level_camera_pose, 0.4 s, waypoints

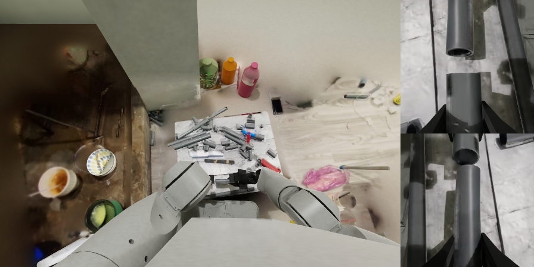R 142 1122 120, -69 73 -2, -2 0 100, 26. L 4 1117 113, 53 85 1, 3 0 -100, 33. Base. Camera 1166, -2 94 34, 100 2 0
R536781280431573498498500600026 L501779278553585501503500400033 B500500500

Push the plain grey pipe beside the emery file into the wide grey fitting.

R534782280431573499498499600000 L501781277553585501503499400000
